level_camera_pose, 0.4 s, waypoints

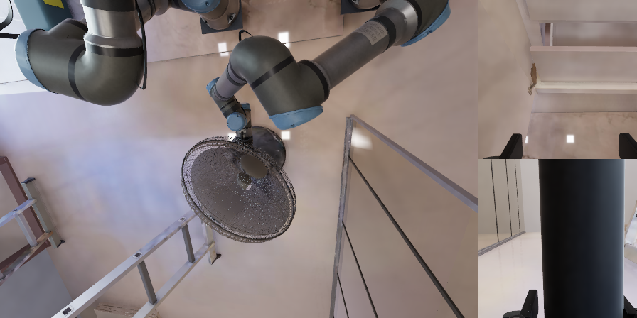R -163 973 -460, 7 -3 -100, -100 1 -7, 66. L -357 506 582, -4 89 46, 99 -1 11, 87. Camera 1111, -19 91 -38, 98 20 0
R459743135507497400400501493066 L411627395496589546599499511087

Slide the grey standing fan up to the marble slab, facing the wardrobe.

R468743136507497400400501493066
